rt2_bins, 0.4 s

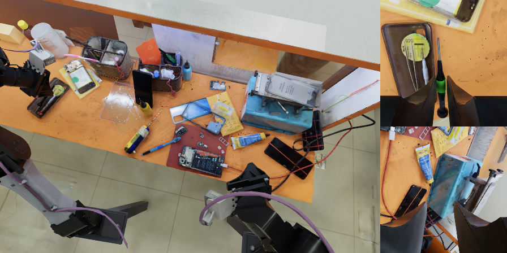R 219 -152 200, 64 30 -70, 67 23 71, 36. L 417 563 90, 39 -18 -90, -45 -89 -1, 13. Camera 154 1 774, 28 4 -96, 15 -99 0

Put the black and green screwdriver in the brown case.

0 128 128 128 128 128 128 149 138 163 123 135 125 134 255
